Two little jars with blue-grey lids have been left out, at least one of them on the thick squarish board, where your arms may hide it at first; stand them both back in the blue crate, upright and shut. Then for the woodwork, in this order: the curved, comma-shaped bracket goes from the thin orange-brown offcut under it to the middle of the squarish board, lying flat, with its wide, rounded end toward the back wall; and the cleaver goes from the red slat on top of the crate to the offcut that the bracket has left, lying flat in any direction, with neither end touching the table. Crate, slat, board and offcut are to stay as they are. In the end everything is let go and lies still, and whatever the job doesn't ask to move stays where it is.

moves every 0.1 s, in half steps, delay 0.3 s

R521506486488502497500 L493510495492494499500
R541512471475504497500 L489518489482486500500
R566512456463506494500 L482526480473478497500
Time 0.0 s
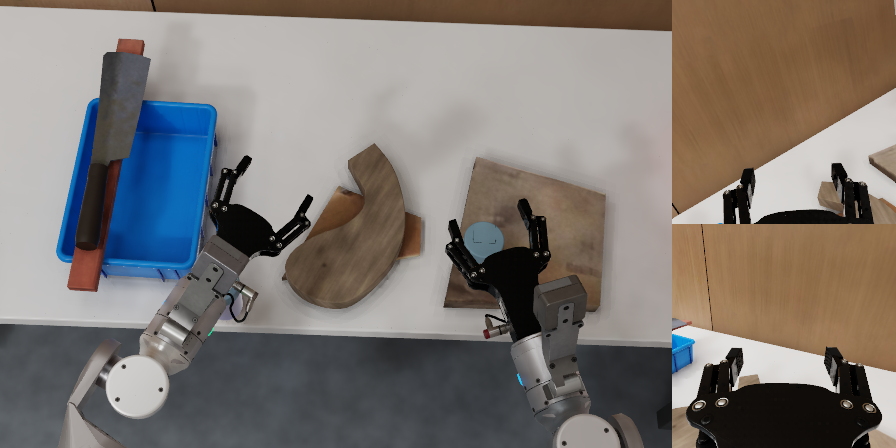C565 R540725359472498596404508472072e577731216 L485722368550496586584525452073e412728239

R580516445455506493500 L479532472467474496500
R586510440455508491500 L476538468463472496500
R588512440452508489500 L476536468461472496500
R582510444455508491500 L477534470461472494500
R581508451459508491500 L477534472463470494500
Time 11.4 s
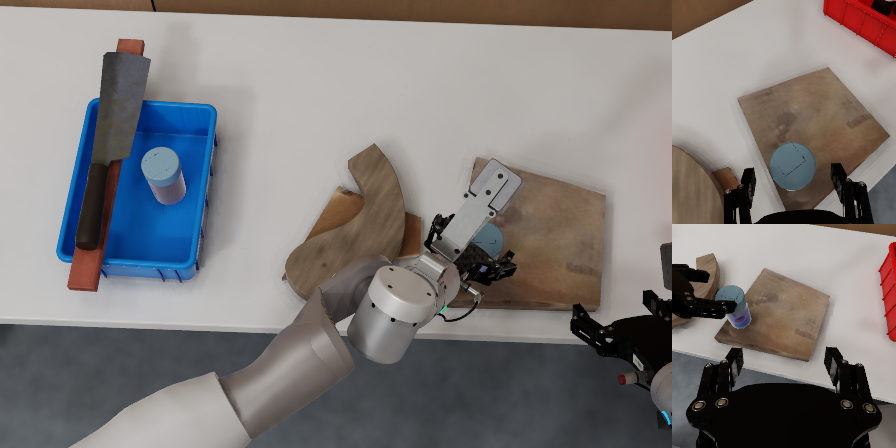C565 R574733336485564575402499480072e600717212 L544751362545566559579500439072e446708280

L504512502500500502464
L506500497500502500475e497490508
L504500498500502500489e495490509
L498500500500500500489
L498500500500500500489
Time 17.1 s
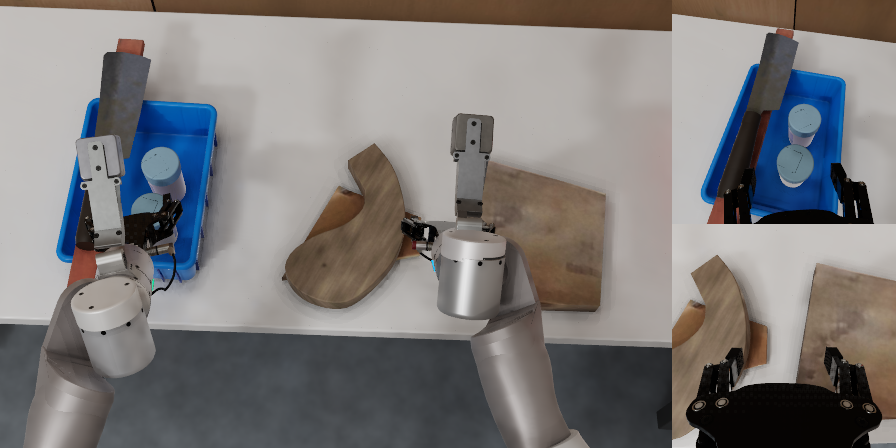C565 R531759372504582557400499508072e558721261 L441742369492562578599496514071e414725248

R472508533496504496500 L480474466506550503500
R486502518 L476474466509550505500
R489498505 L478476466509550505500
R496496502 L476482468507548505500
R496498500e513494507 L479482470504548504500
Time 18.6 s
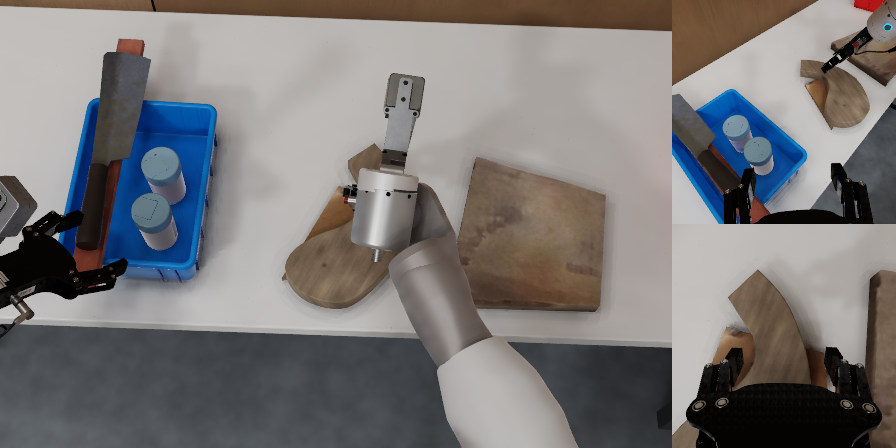C565 R516766384507587549401500514072e546704279 L437728351561552559569500428072e372689236

R496516504
R493530509
R492536505
R494532503
R498532502
R496532502
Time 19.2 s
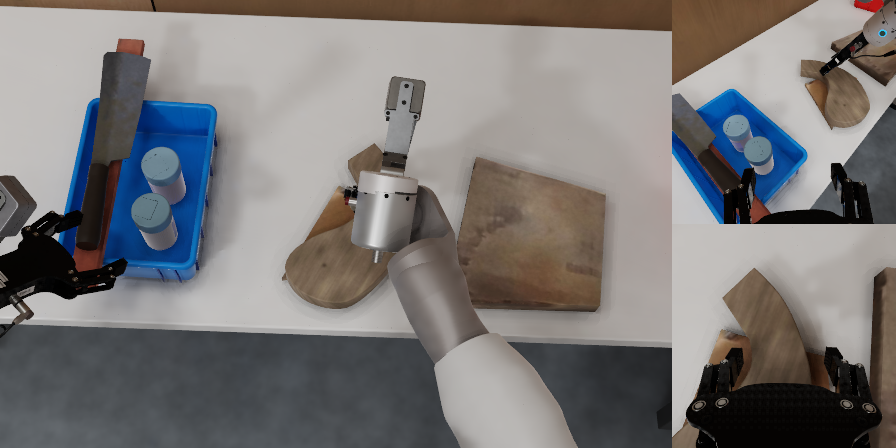C565 R517769385508587549401500515072e545703279 L437728351561552559569500428072e372689236

R496518500500500500464
R496506498500500500464
R496502500500500500475
R496502498500500500480e508496503
R496500498500498500480e510498503
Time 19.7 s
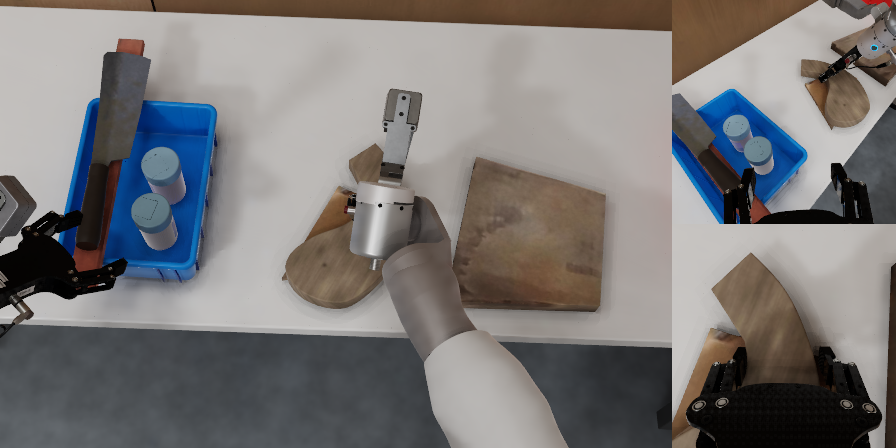C565 R517776386508587549401500515062e542700280 L437728351561552559569500428072e372689236

R500500500502498498480
R500478500
R496456498
R494446505
R494452503
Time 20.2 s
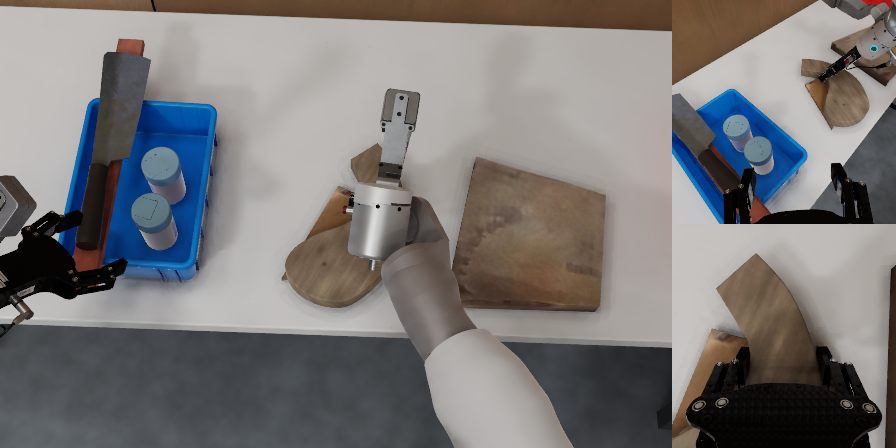C565 R516776385508586550401501515057e543700281 L437728351561552559569500428072e372689236

R496472500
R496488500
R496500498
R496500498
R496500498
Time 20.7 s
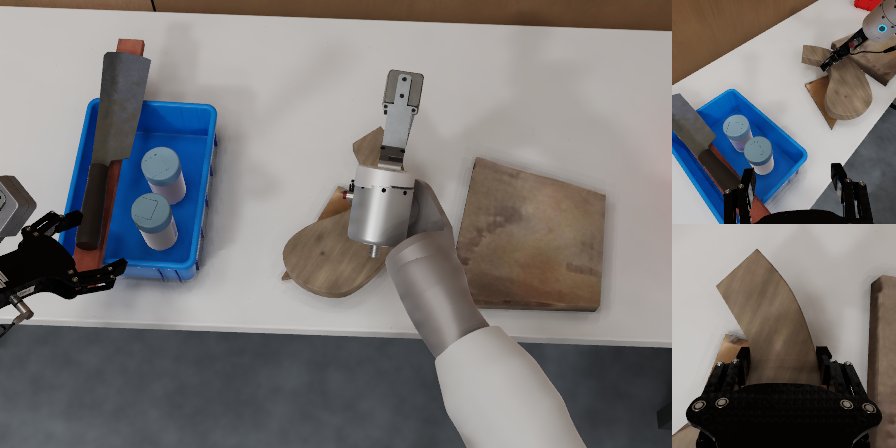C565 R516766386508586550401501515056e546701280 L437728351561552559569500428072e372689236

R494498499
hold
hold
hold
hold
hold
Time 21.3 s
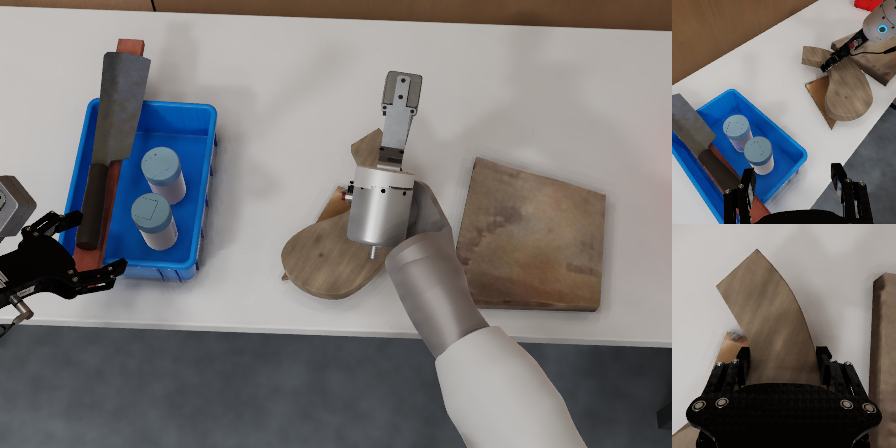C565 R516767385508586550401500515056e546701280 L437728351561552559569500428072e372689236

R513490494498484500490
R527482489498470500490
R546488483498460500490
R548496477498452498490
R556500476498448496490
R556500478498448496490e603448501
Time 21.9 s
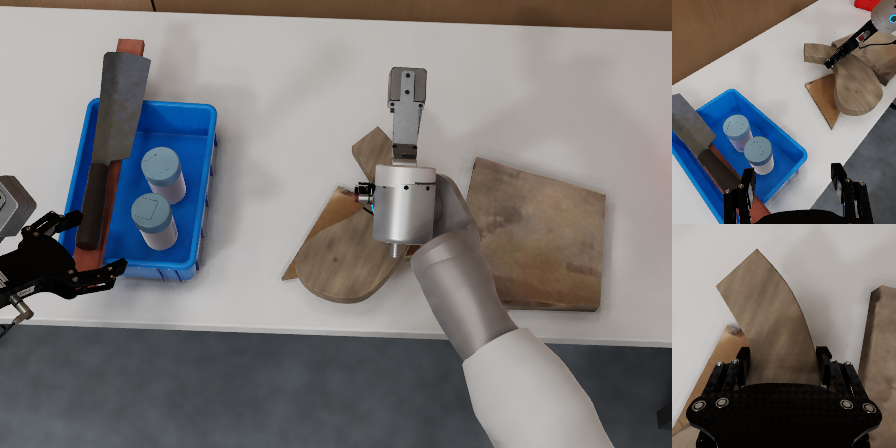C565 R518764385502587550400500504056e552702280 L437728351561552559569500428072e372689236

R560498481498450496490e589432504
R564496483497450494490
R564498481498450496490
R562498483498450496490
R564500483498452496490
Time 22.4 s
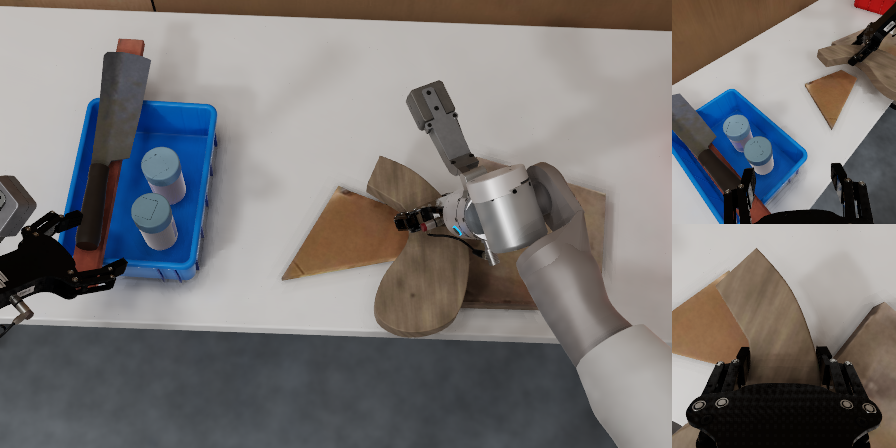C565 R527764378478588543409498458056e577695279 L437728351561552559569500428072e372689236

R560502481498452496490
R558506481498452496490
R558510481498452496490
R539526488498466498490
R528542495498480498490
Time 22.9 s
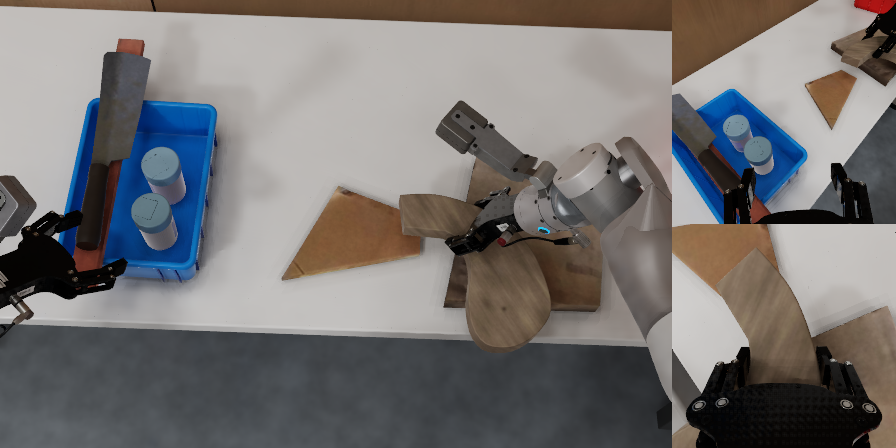C565 R542764372461589524443498418057e583682281 L437728351561552559569500428072e372689236

R509542495498492498490
R502536498
R500520498
R500510496
hold
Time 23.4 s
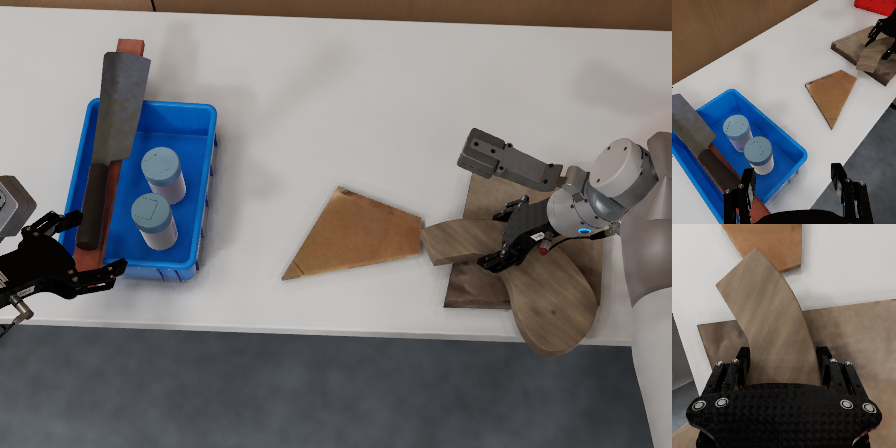C565 R549770369458590514464497407057e572684285 L437728351561552559569500428072e372689236

hold
hold
hold
hold
hold
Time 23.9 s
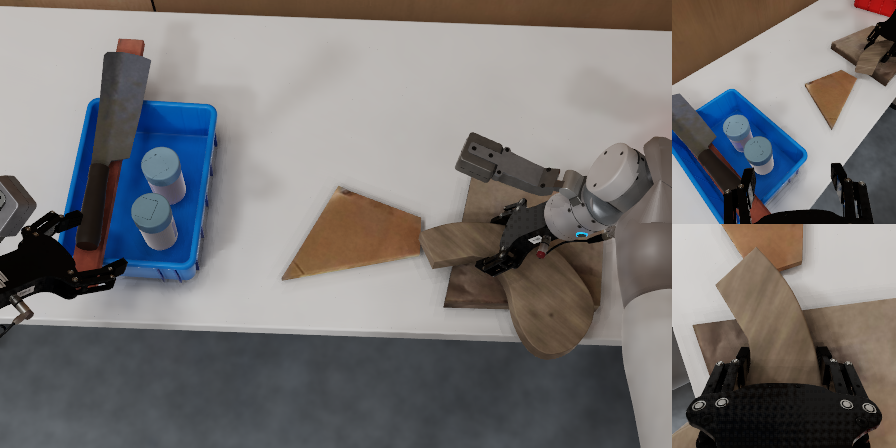C565 R549772369458590514463497407057e570686285 L437728351561552559569500428072e372689236

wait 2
R500500500500500500517
R500502500500500500517
R502502500499500488514e506490501
R500502500497502474500
R494496499494500462500
R498496500493500455500
R492494503495500452500
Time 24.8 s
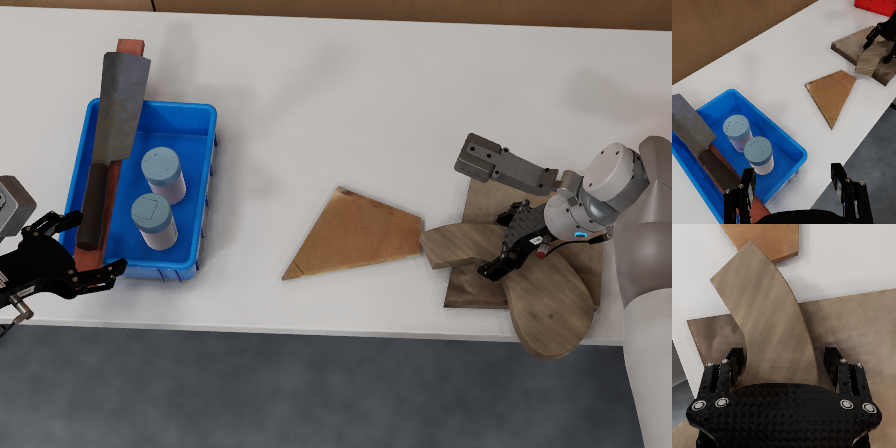C565 R550773369461591514462498408071e571685285 L437728351561552559569500428072e372689236

R490496501495500454500
R492498503496500464500
R492498503497500474500
R498502498498500486500
R496502498
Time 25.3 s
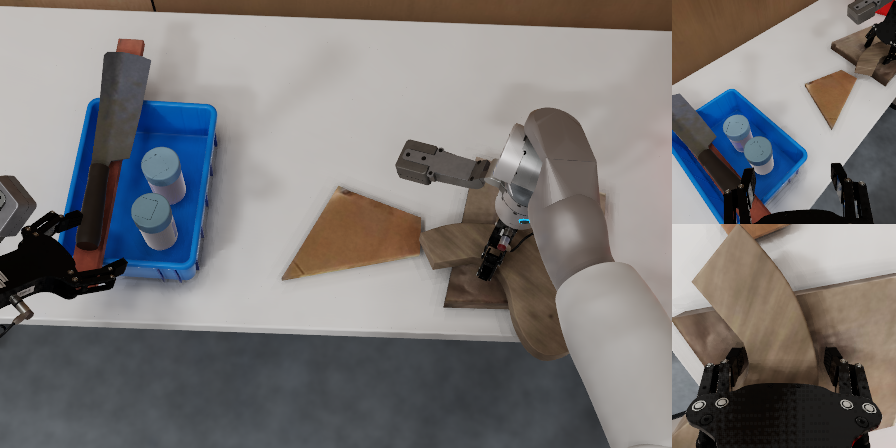C565 R551773369499600509460508409072e562680288 L437728351561552559569500428072e372689236

hold
hold
R496502498
R496502498
hold
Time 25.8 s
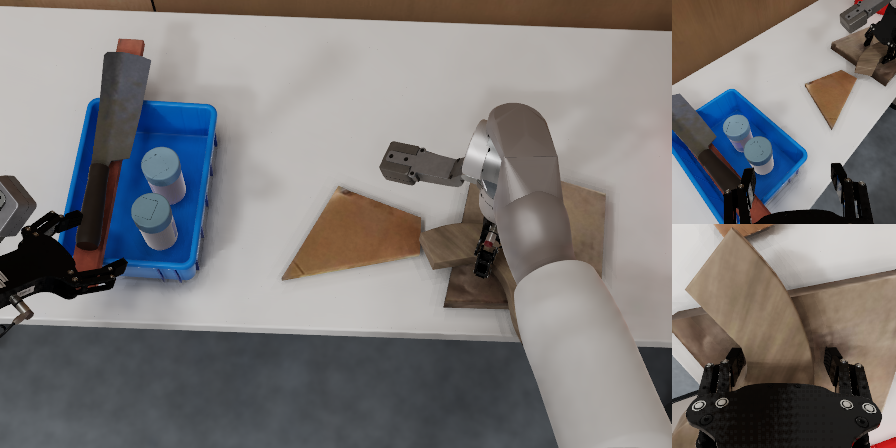C565 R551772370511599508461512409072e552682289 L437728351561552559569500428072e372689236

hold
hold
hold
R500500500500500500464
R500500500500500500464
R500500500500500500475
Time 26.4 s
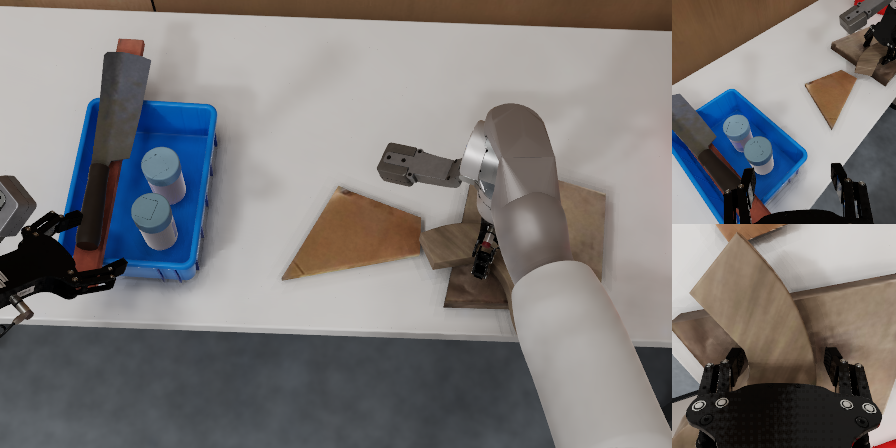C565 R550772369511599508461511408072e551682289 L437728351561552559569500428072e372689236

R500500500500500500480
R500500500500500500480
R500500500500500500480
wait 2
R500484500
R500466500
R502456504
R503458506
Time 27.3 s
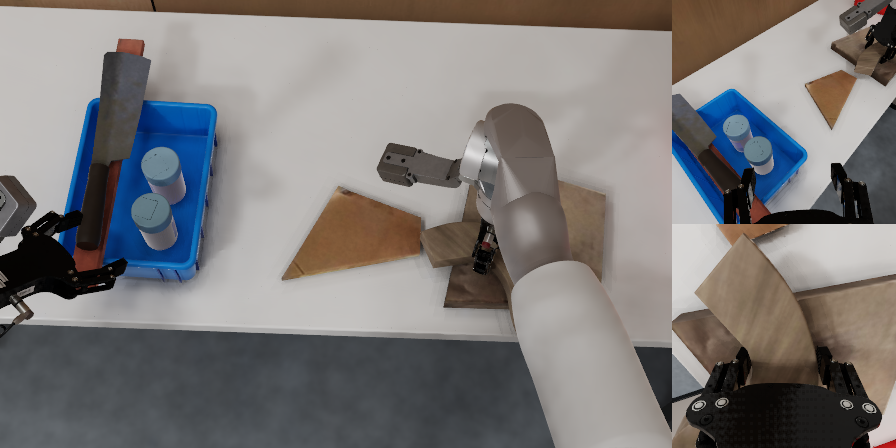C565 R550772369511599507461511408057e551682289 L437728351561552559569500428072e372689236

R500474504
R500488502
R500496502
R500496502
R500496502
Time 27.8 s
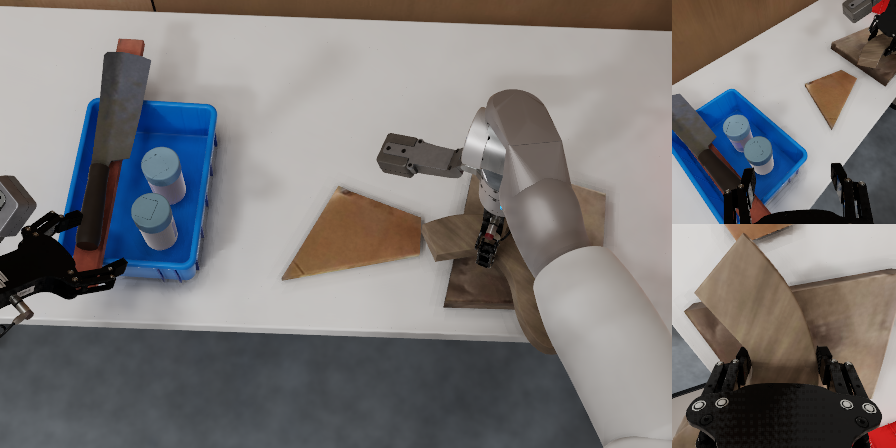C565 R550766369511599507462511408057e558676290 L437728351561552559569500428072e372689236

hold
hold
hold
hold
hold
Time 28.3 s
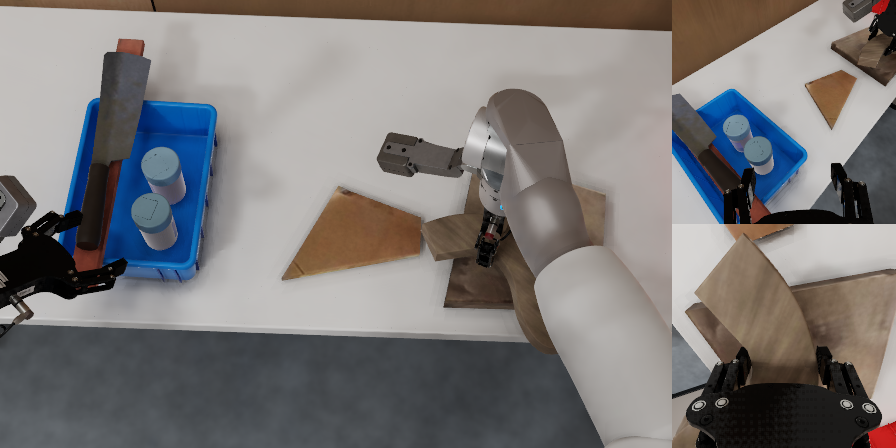C565 R550765369511599507462511408057e559675290 L437728351561552559569500428072e372689236

hold
R502500498500486500490
R504500498500472500490
R509500495500458500490
R511500493500450500490
R513500492500446498490
R513498492502446498490
R511498493502446500490
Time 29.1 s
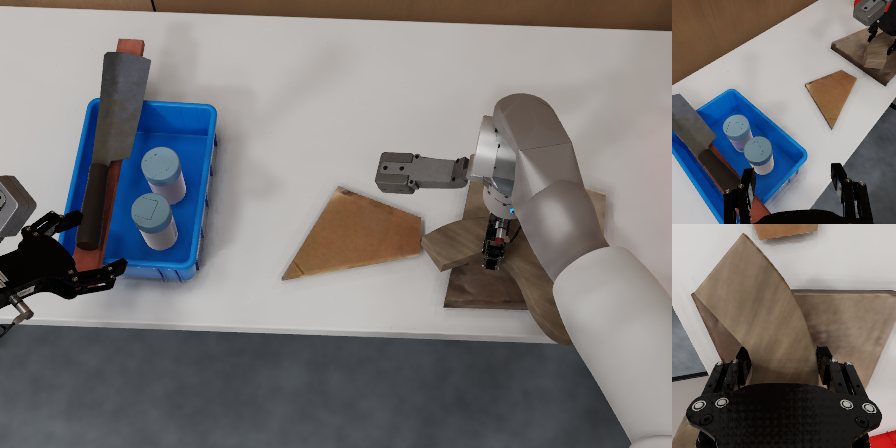C565 R550765368508599509484510402057e564673289 L437728351561552559569500428072e372689236

R513500490500444500490
R513500492500444498490
R511500493500446498490
R511500493500446500490
R511502491500446500490
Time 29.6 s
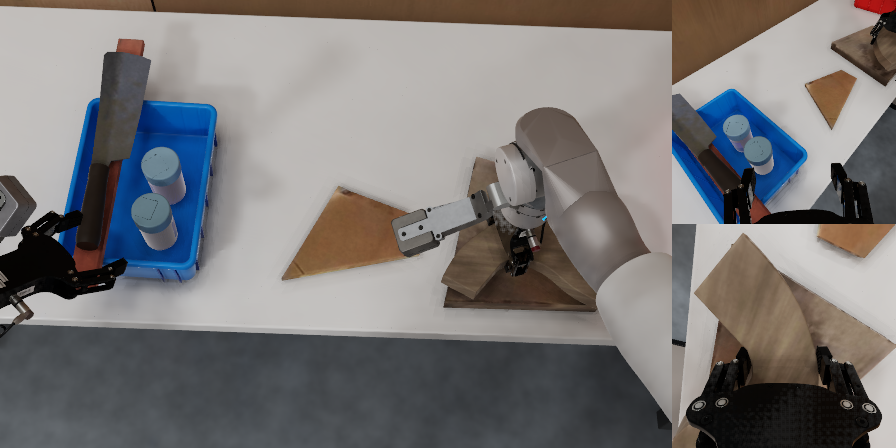C565 R552765366502599513534511407057e573669287 L437728351561552559569500428072e372689236

R513502490500446498490
R511500491500446498490
R511500493500446500490
R513502494500446500490
R513502492500448500490
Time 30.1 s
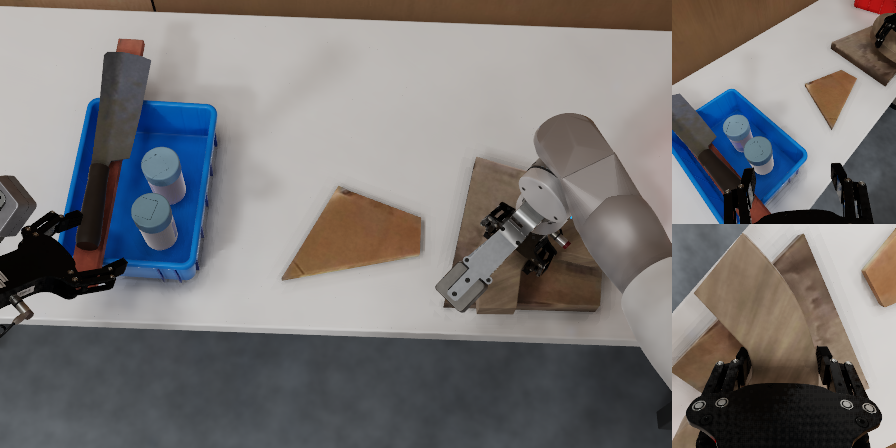C565 R554765364496599512575511435057e576667286 L437728351561552559569500428072e372689236

R511502491500448500490
R509502493500452500490
R507502493500456498490
R503504494500460498490
R503506492498462500490
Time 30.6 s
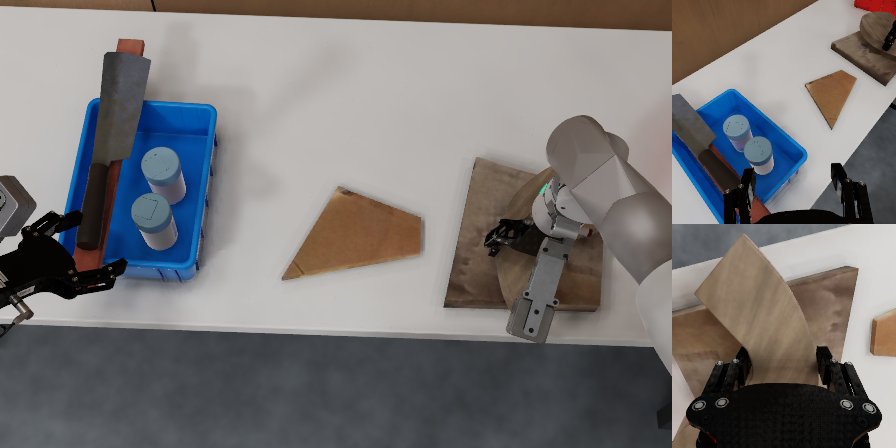C565 R557766362490599509597512479057e577667286 L437728351561552559569500428072e372689236

R503506492498466500490
R503508492498468500490
R501518494498472500490
R504528496500476500490
R502532496500486498490
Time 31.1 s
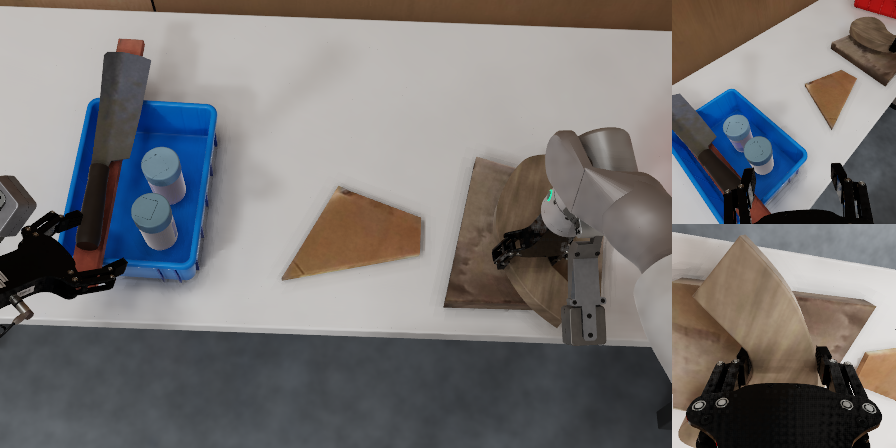C565 R558766361488599506598511515056e575668287 L437728351561552559569500428072e372689236

R502530496
R500520496
R501512494
R501506494
R499506494
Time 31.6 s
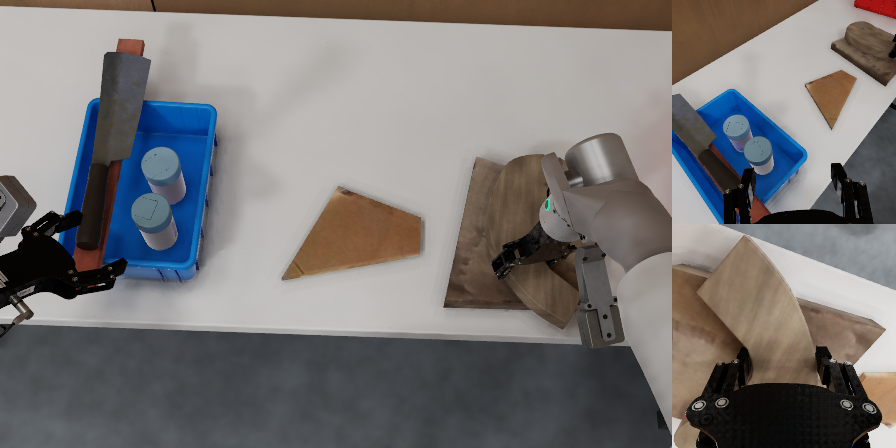C565 R559771361487599504595511528056e571671288 L437728351561552559569500428072e372689236

R499506494
R499506494
R500506496
R500506496
R501504494498500500517 L496508517496488502485
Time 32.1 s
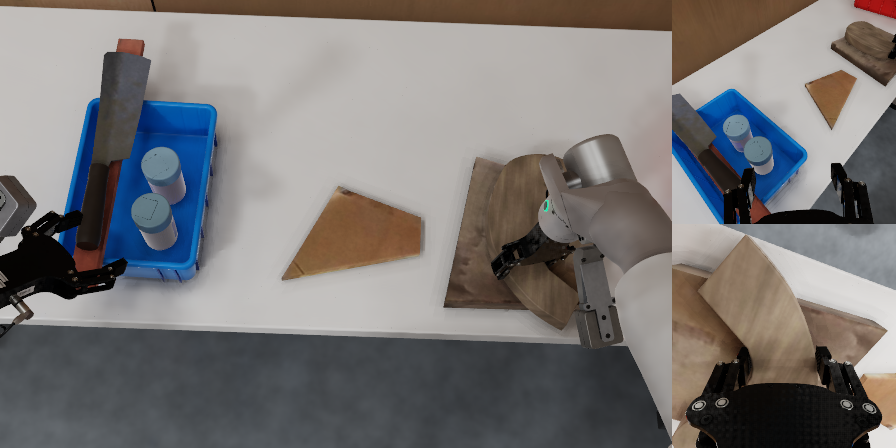C565 R559771361488599504595511528056e571671288 L437728351561552559569500428072e372689236

R501502494498500500517 L490518533492478505485
R500502496500500500514 L492524551489468505489
L487528566487462506500
R502464500 L488528570486460504500
R500430500 L486528574484456504500
R517404488 L488530574485456506500
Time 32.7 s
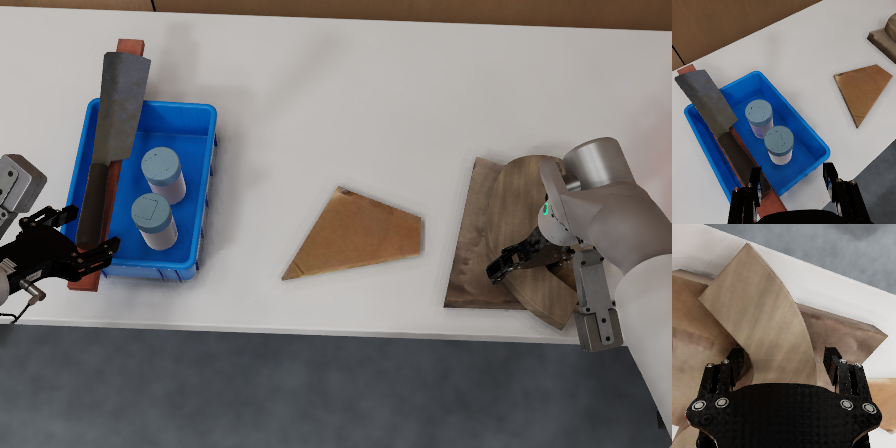C565 R559772360488599503595511528071e572670287 L433734359546560565582499443057e376695241

R531400472 L492528575485458506500
R549400456e587424450 L496528569486460504500
R554402446 L497524565488464501500e579512574
R545420451 L497516549490474501500e551494557
R534436464 L494508537492482503500
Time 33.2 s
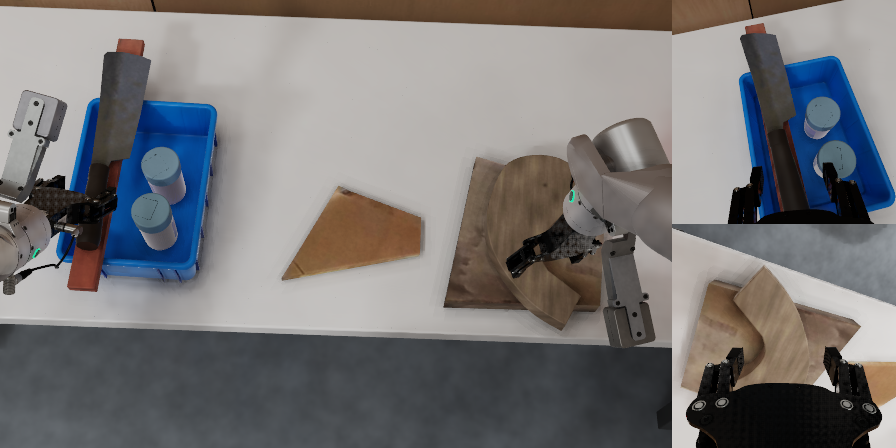C565 R562757356488599503595511528071e581658284 L426743375517571568597500476057e392708255

R518468482 L500502520498490500500
R508488495 L507500507
hold
hold
hold
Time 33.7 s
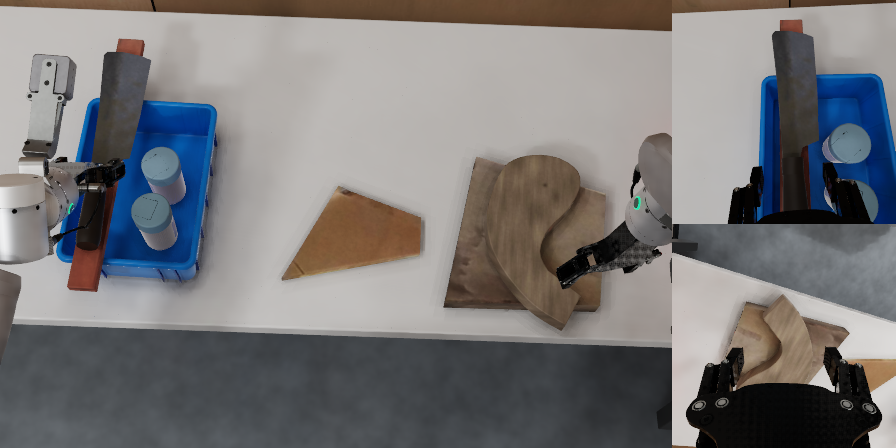C565 R572740346487599504595511528071e596646273 L425747386501577564600501498057e405710267

hold
L500512502
L500524504
L502536502
L502536500e488490501
L502536500e486486504
L492532503498502504500
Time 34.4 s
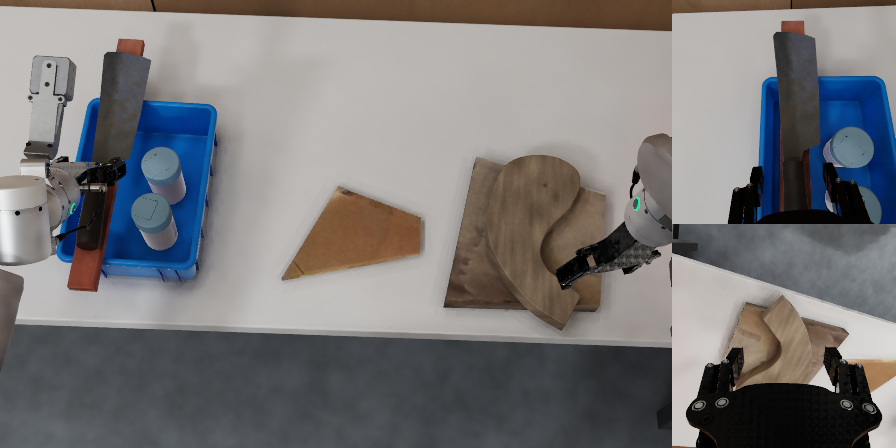C565 R572740346487599504595511528071e596646273 L425750387501576565600500499057e405710267

L496518502498502502460
L498506500498500500460
L498500502500500500466
L500500500500500500485
L500500500500500500486
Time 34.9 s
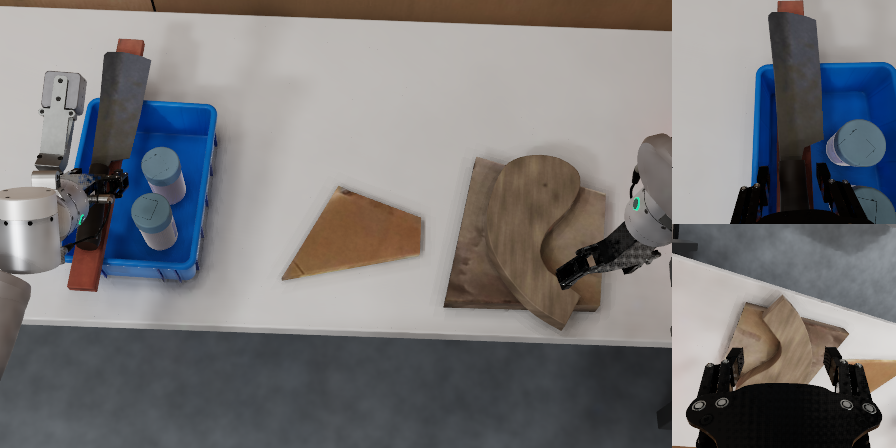C565 R572740346487599504595511528071e596646273 L425757387501577564600500498045e404708267

L500500500500500500486
L500500500500500500486
hold
L500472500
L500444500
L501428506
L499422512e481474512
L501450510e483476508
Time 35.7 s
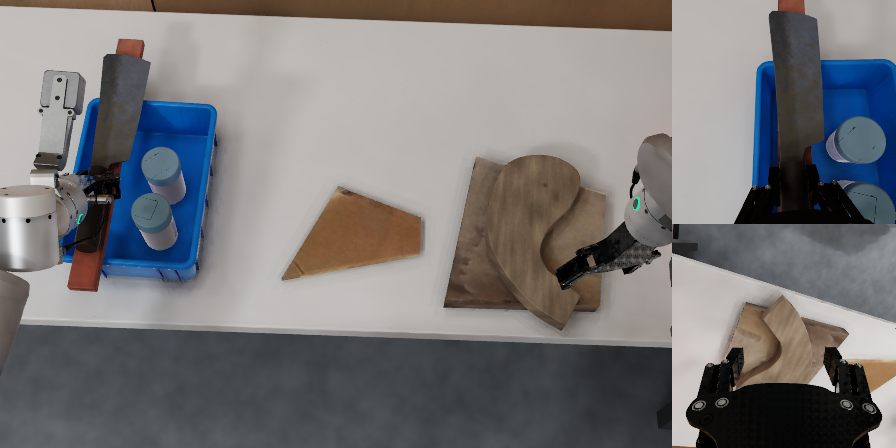C565 R572740346487599504595511528071e596646273 L425756386501578562600500498026e403708268

L495472509
L501486506
L502488504
L502488504
L503488506
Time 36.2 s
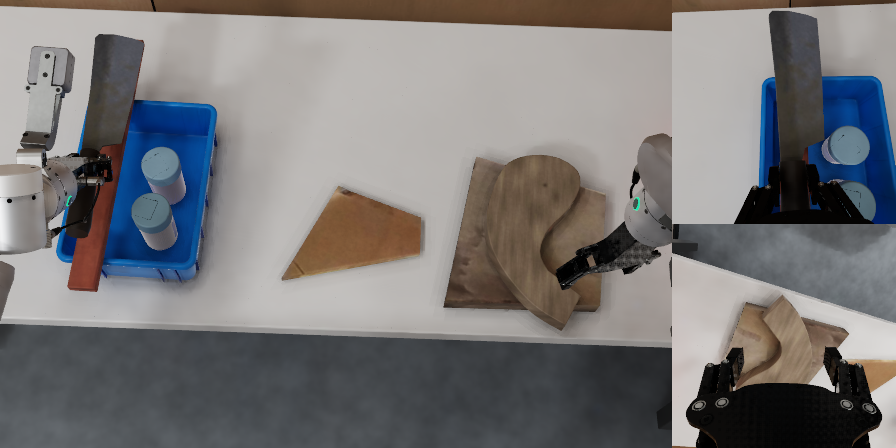C565 R572740346487599504595511528071e596646273 L425746386501578563600500498026e401705269

L500492504
L500494502
hold
hold
hold
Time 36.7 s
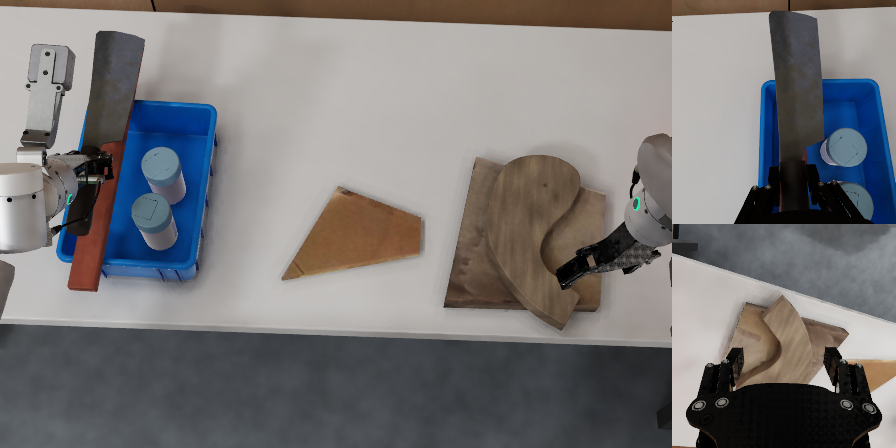C565 R572740346487599504595511528071e596646273 L425745387501577564600500498026e401705269

hold
L530506495500504500490
L561514489500508500490
L601522483498512500490
L618528477498514500490e527512509
L626530476498516498490e527508511
L620526478498516502490
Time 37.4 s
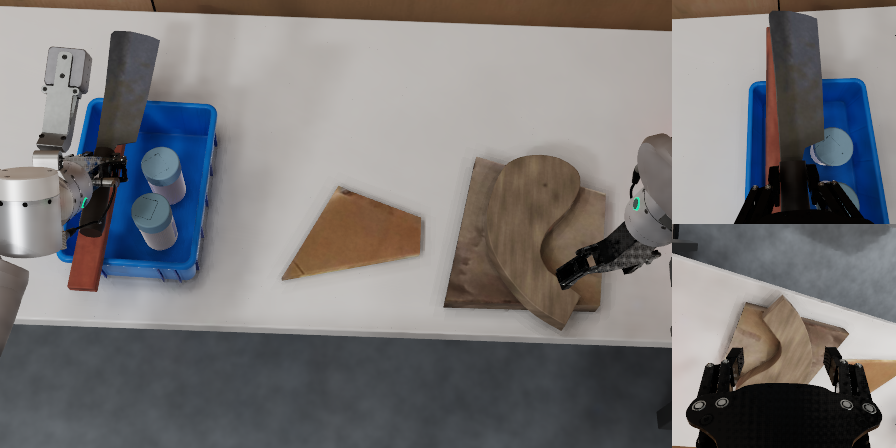C565 R572740346487599504595511528071e596646273 L432746386502577564600501495026e403706270

L623522480500516502490
L626522478500516500490
L622526476498514500490
L620528476498514500490e548502519
L620532478498516500490e546498519
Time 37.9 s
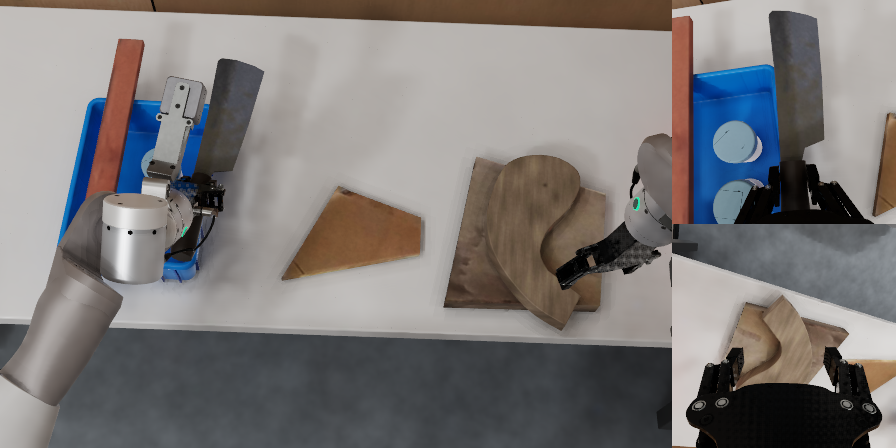C565 R572740346487599504595511528071e596646273 L458752381509578562599501484026e412709272

L614534479498516500490
L598544481498512500490
L585554482500510500490
L547564491
L519570494
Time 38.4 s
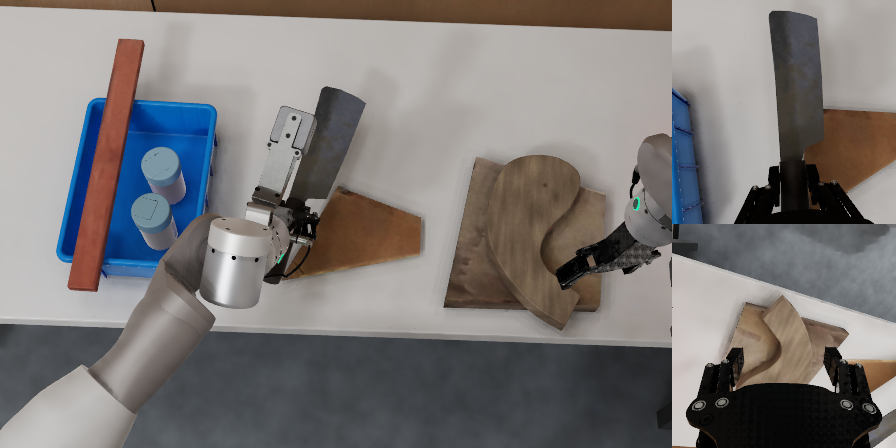C565 R572740346487599504595511528071e596646273 L490760375517578560596500472026e425711275

L500556496
L499542494
L506520495
L506510495
L504504496
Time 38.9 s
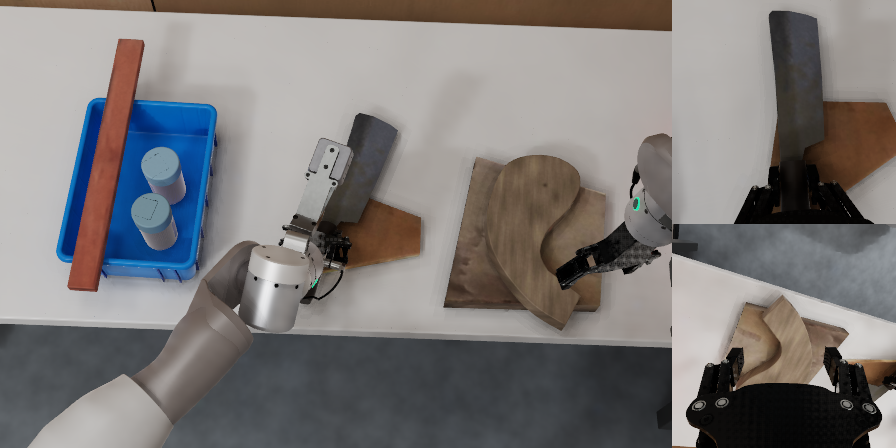C565 R572740346487599504595511528071e596646273 L497773374519578560595500469026e431712276

L504504498
L504504498
L504502498
L504502498
L502502498
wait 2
L502502498498500500532
L502502498498500500532
L500502498500500500524
L494504499500500502507
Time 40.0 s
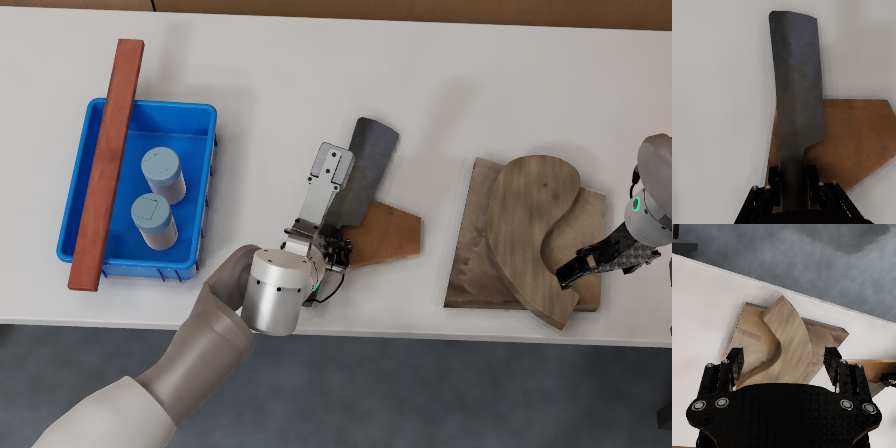C565 R572740346487599504595511528071e596646273 L498775374519578560595500469029e431712276

L496504498
hold
hold
L497472494
L495442489
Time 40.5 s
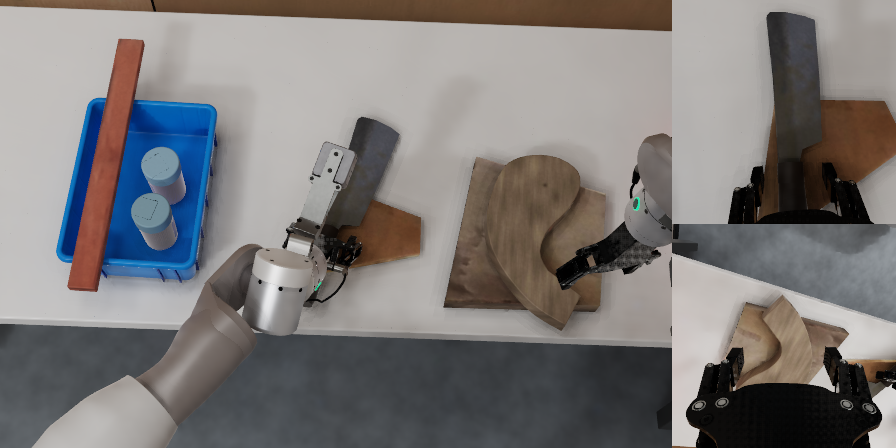C565 R572740346487599504595511528071e596646273 L498774374520578560595500468056e431712275

L494420479502500498516
L490418469500500498516
L484418449500500498511
L479416438
L482436444
L487452457e467500490
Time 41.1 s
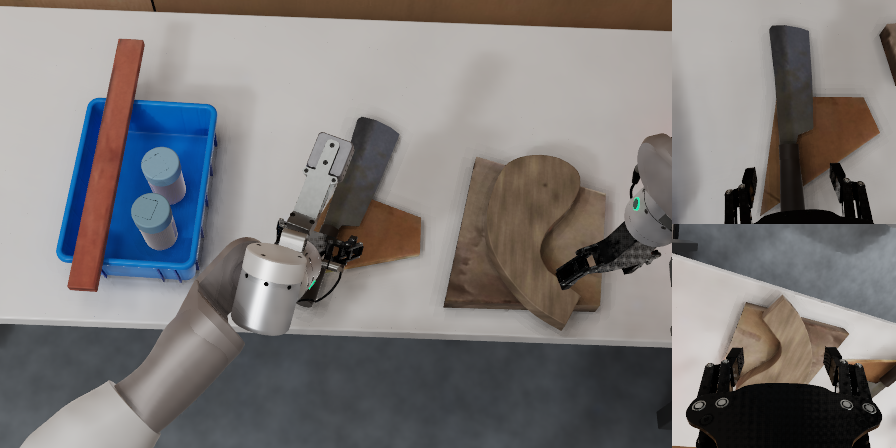C565 R572740346487599504595511528071e596646273 L496759368519579559595501468071e427714273

L492476479e472490501
L492488499
L498496502
hold
hold
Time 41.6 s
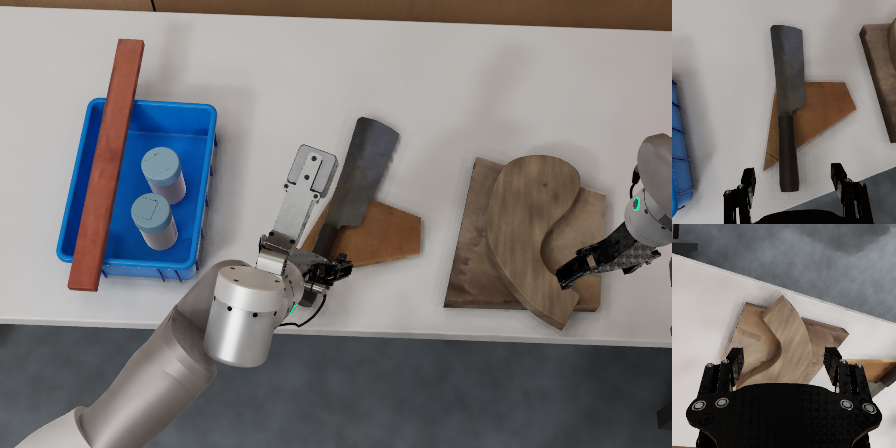C565 R572740346487599504595511528071e596646273 L493748357520579559595500468072e421716269

hold
hold
hold
hold
hold
hold
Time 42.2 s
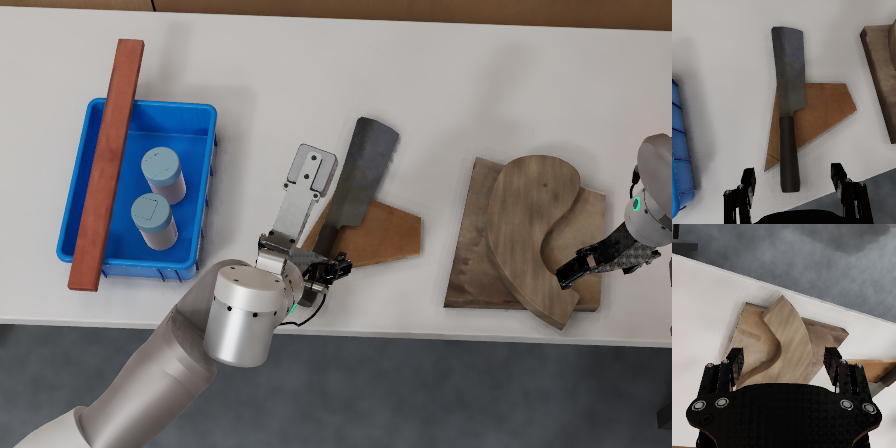C565 R572740346487599504595511528071e596646273 L493747357520578559595500468072e421716269

hold
hold
hold
hold
hold
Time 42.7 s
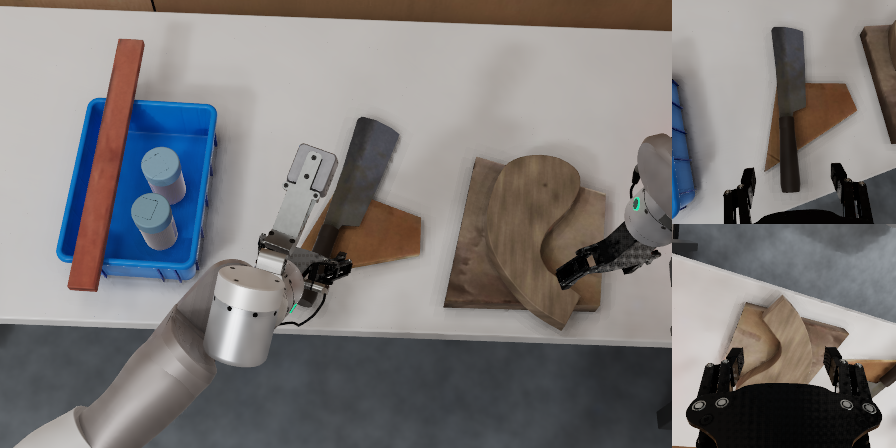C565 R572740346487599504595511528071e596646273 L493747357520578559595500468072e421716269

hold
hold
hold
hold
hold
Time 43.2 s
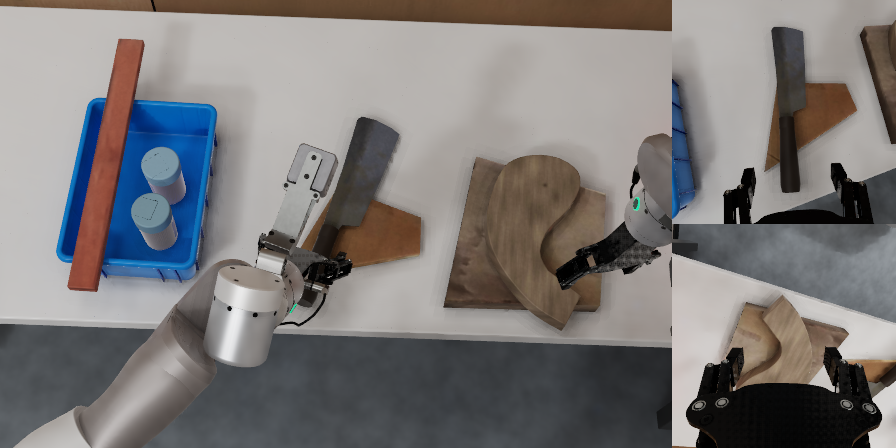C565 R572740346487599504595511528071e596646273 L493747357520578559595500468072e421716269

done
